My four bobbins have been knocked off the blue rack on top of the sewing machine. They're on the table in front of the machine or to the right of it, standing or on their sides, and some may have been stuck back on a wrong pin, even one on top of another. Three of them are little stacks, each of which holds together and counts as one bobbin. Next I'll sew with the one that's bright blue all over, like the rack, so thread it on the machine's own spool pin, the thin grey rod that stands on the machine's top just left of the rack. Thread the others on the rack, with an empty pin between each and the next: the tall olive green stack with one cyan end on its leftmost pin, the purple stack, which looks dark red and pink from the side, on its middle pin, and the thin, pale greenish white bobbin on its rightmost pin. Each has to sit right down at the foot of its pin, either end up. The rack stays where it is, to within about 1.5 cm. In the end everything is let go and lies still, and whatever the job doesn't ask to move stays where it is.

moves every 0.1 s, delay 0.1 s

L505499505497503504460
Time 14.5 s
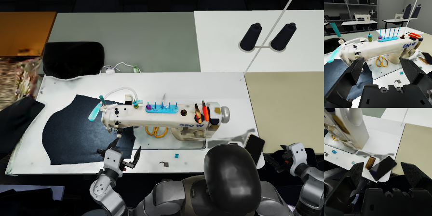C563 R606690303466561571592505540083e608680237 L469668302534526590594498465082e469685239

L510497509493506507460
L518497521491510510460
L523498529490512511478
L523503535495508504491e485484529
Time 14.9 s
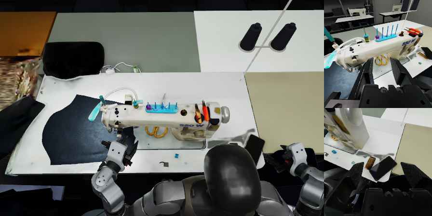C563 R606690303466561571592505540083e608680237 L473667306539537585590504457033e464681243

L520507537499502498500e494498527
L517511537508492489500
L515511537514484485500
L512513529516476488500
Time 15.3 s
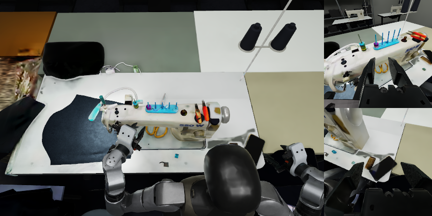C563 R606690303466561571592505540083e608680237 L478668320538530587592500460028e463682253

L511510522516474496500e542543512
L509507520511479502500e529525501
L509500523509487503500
L507495524506494503500
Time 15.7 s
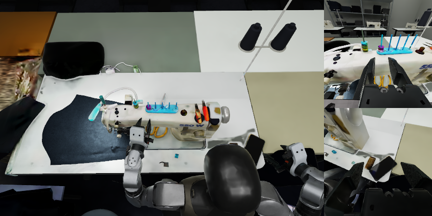C563 R606690303466561571592505540083e608680237 L481674329514514598599496486028e476697259

L505498522504497502500
L503498514e496497502
L501497507e495497499
L502496502
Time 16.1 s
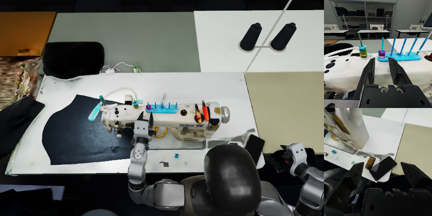C563 R606691303466561571592505540083e608680237 L482674335509512599600499491028e477698261

L504495501
L502496501
L502495501
L502496500
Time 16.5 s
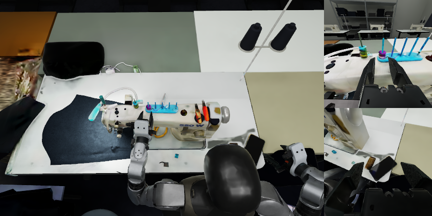C563 R606691303466561571592505540083e608680237 L482674335509511599600499491028e477698261

L501497500
hold
hold
L502499506
L502500513
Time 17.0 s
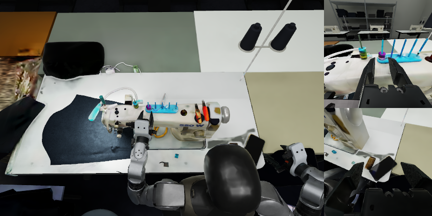C563 R606691303466561571592505540083e608680237 L482673335509510599600499491028e476698261

L501502515
L498504514
L499503511
L499502510e495496503
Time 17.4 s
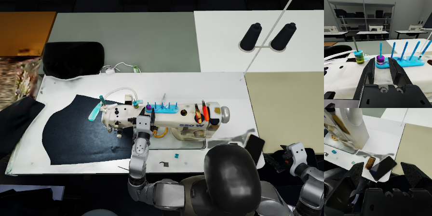C563 R606691303466561571592505540083e608680237 L484673340511510599599499489028e476697264

L498502507e495496500
L499501504
hold
hold
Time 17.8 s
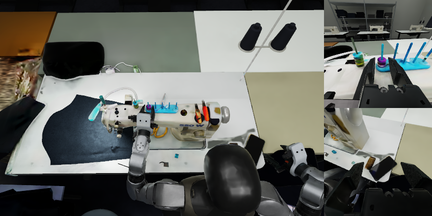C563 R606691303466561571592505540083e608680237 L483673342510510599600500490028e475696265

hold
hold
L498501501
L498501501
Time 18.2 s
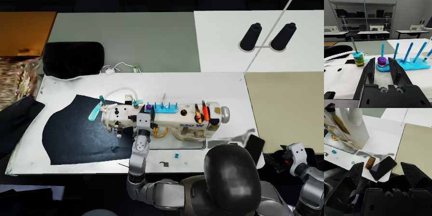C563 R606691303466561571592505540083e608680237 L483673342510510599600500490028e475696265

hold
hold
L499501500500500500480
L499501500500500500480
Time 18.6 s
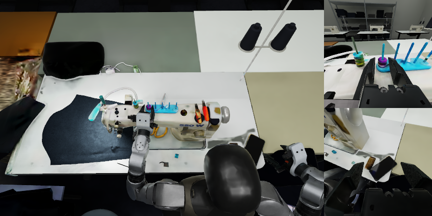C563 R606691303466561571592505540083e608680237 L483674342510510599599499490024e475696265

L499500500500500500490
L499500500499500500490
L499500500499500500490
L500495500
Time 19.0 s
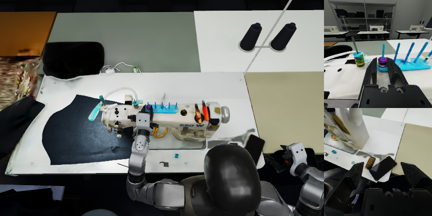C563 R606691303466561571592505540083e608680237 L483674342510510599599499490019e475696264

L500489500
L500481500
L500477499
L500474499e488482519
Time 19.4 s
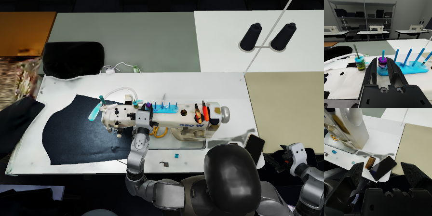C563 R606691303466561571592505540083e608680237 L483669343510510599599500490019e474694269

L500474499e486479515
L500476499
L501476499
L500487499
